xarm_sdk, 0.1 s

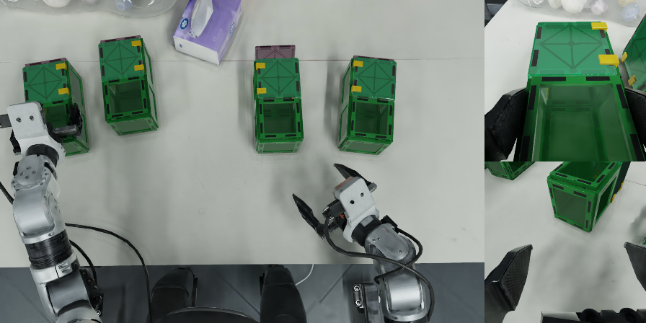R 280 -143 80, 69 58 -44, 63 -78 -5, 85. L 389 329 76, 86 18 -48, 21 -98 0, 82. Camera 123 -20 860, 24 1 -97, 4 -100 0
right.set_servo_cartesian([279.6, -143.5, 80.4, -173.9, -63.7, 33.3])
right.set_gripper_position(850)
left.set_servo_cartesian([388.6, 329.1, 76.2, -179.9, -61.2, 12.0])
left.set_gripper_position(814)

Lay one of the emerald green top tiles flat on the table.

right.set_servo_cartesian([279.6, -143.5, 80.5, -173.9, -63.7, 33.3])
left.set_servo_cartesian([387.5, 328.8, 91.4, -180.1, -61.0, 12.2])
left.set_gripper_position(658)
